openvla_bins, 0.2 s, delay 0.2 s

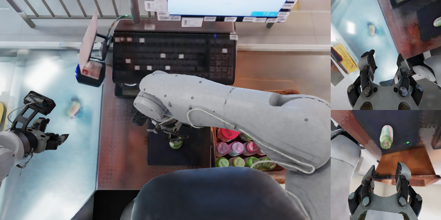R 46 76 800, 26 46 85, 45 -83 32, 57. L -322 66 725, 16 -13 98, 92 39 -10, 57. Camera 964, 0 -27 -96

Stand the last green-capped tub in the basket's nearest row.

128 129 132 128 128 129 123 109 131 127 128 127 124 123
